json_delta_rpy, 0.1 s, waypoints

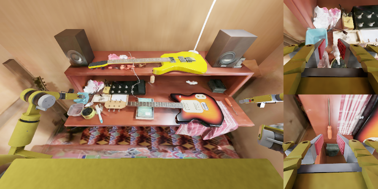R 531 -825 132, 50 0 -86, 0 100 0, 37. L 569 497 152, 63 -3 -77, -6 -100 0, 32. Base. Head 0 49. Camera 62 0 754, 66 0 -75, 0 -100 0

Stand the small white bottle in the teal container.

{"right": {"position": {"x": -0.3, "y": 0.1, "z": 0.2}, "rotation": {"roll": -0.3, "pitch": 0.3, "yaw": 0.0}, "grip": 0.46}, "left": {"position": {"x": 1.4, "y": 12.5, "z": 13.1}, "rotation": {"roll": 2.1, "pitch": -3.0, "yaw": -1.3}, "grip": 0.54}, "base": {"forward": -0.2, "left": 0.4, "turn_left": 0.2}, "head": {"pan": 0.0, "tilt": -0.3}}
